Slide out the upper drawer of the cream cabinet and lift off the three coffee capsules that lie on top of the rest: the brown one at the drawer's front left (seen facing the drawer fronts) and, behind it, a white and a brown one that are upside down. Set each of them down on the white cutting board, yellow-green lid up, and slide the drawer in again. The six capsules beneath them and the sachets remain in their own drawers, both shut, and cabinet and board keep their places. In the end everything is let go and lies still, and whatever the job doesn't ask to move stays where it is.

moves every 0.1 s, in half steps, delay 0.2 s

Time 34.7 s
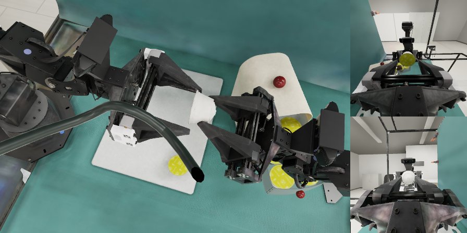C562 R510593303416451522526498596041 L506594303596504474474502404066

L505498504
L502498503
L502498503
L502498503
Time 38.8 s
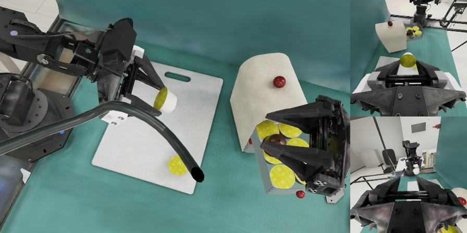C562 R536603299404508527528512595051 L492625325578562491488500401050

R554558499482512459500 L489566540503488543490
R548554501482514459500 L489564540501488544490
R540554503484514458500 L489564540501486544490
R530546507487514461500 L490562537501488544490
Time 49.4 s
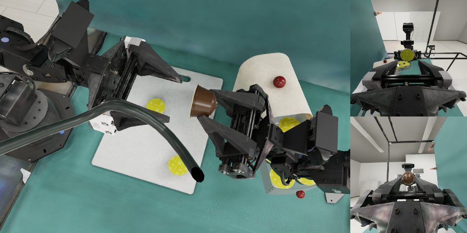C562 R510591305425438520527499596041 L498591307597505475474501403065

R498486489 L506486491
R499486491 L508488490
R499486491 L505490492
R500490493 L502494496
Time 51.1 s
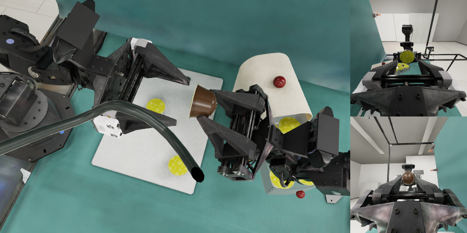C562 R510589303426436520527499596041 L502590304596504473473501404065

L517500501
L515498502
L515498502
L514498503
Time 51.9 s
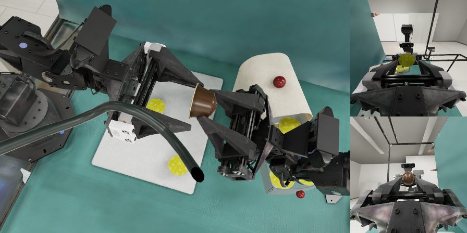C562 R510589303426436520527499596041 L506590303596504473473501404065

L501498506
L500498507
L500498504
hold
hold
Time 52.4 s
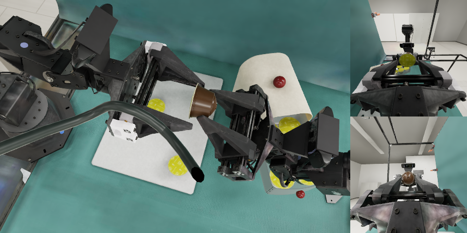C562 R510589303426436520527499596041 L506590304596504474473501404065

hold
hold
L498498501502500499477
L498498501502500499477
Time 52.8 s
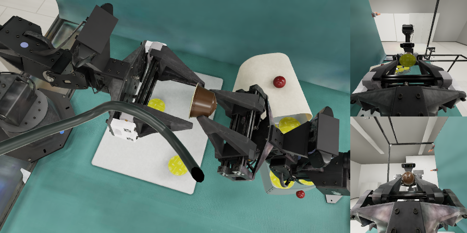C562 R510589303426436520527499596041 L506590304596504474474501404065

L498498501500500500487
L500500500500500500492
L500500500502500499492
L498498501502500499492
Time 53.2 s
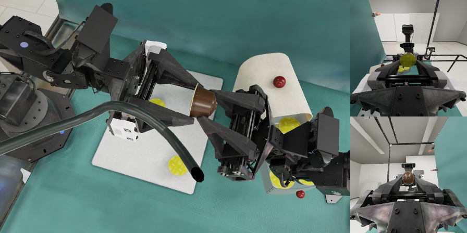C562 R510589303426436520527499596041 L506590304596504474474501404050

R499500503502500499515
R501500502500500500515
R501500502500500500511
hold
R500500504
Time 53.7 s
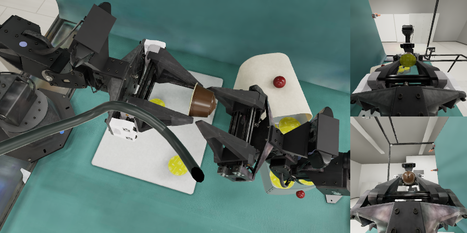C562 R510589303426436519527498596055 L506589304596503474474502404050

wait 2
R521502496494506494500 L475510509500502507490
R541504491488512489500 L447520517502502515490
R548506482486514485500 L432526523504502518490
R548520470482514483500 L447554521506502529490
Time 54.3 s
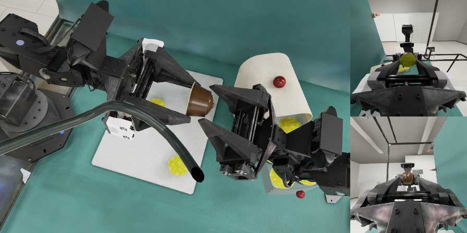C562 R514588304425438525531501595055 L502589305596506473473502404050

R549532469478518480500 L464580522508500535490
R535530473483512485500 L480574517507498531490
R536536471482512483500 L482576516508498532490
R542546474481518481500 L482586516509498537490
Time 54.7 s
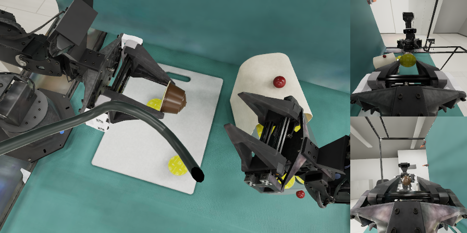C562 R522589300424448538541507591055 L495597309594522473472502404050

R532540473485512483500 L485572514506498529490
R535544469484512482500 L483576515507496531490
R543552471482516478500 L482586516509496537490
R530542472485510483500 L487568513507498531490
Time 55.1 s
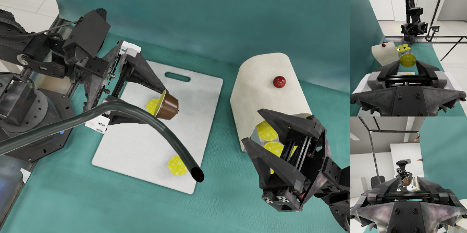C562 R529594297425459551551512585055 L492607311589538476473501404050

R532544468485512483500 L486572516507496534490
R543550471482518478500 L482580516507496538490
R553556460478520476500 L481588519509496544490
R556558458478518476500 L479588520510496546490
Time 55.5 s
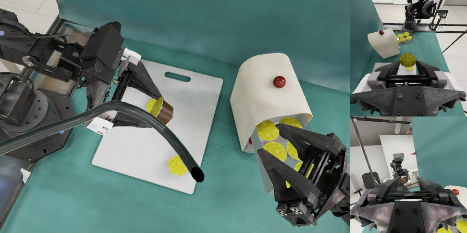C562 R537600294428473563562516577055 L490618314581556480475501403050

R558558461478520476500 L481584519510494546490
R559558463478522476500 L482574516509494544490
R558556461480522475500 L483570515509494544490
R557554460480522475500 L485568517509494544490
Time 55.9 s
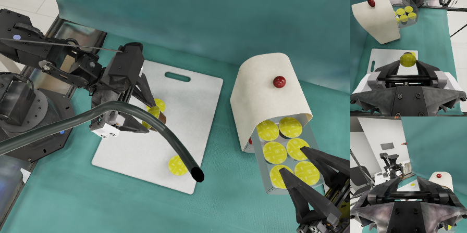C562 R548608288435492576574519565055 L486633317563577486477501403050

R549554462480522475500 L485566517509494544490
R546554464478522476500 L483564515509494544490
R537562472480522475475 L483562515509494544490
R529566475481520477475 L483562515509494544490
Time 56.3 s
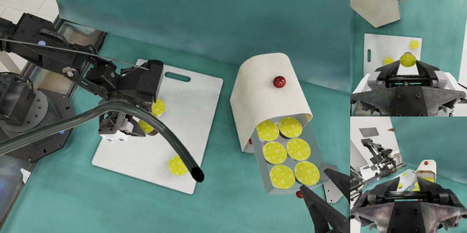C562 R558618283447513584585517550055 L483644320541591492480501402050

R519572481482520476485 L485560517509494544490
R512574485481520477500 L483558515509494544490
R504576491481520477500 L485552514509494541490
R500572496483520480500 L486544511508496535490
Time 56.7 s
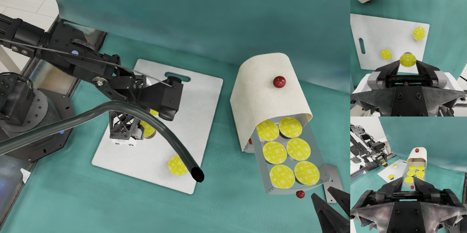C562 R563629280462531587592510537030 L481654323515599498482501402050

R497560502488516484500 L488536507506496529490
R496548500493512488500 L492532505503496517490
R496538500494508490500 L492532503500498507490
R496532500496506490500 L497528502
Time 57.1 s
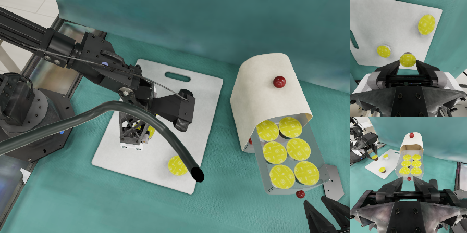C562 R564639280475544586597505526030 L479661324498600502483502401050

R496526500497504492500 L490528504
R494522501499504494500 L485528502
R496522500499504494500 L484528501
R494520501500504493500 L484526501
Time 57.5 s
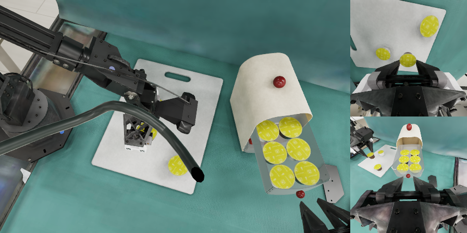C562 R564644280480548585598503521030 L481665325499600502483502401050

R497522502500504493500 L484524501
R497518502501502494500 L482522502
R495512503 L483518503
R494508501 L483512503
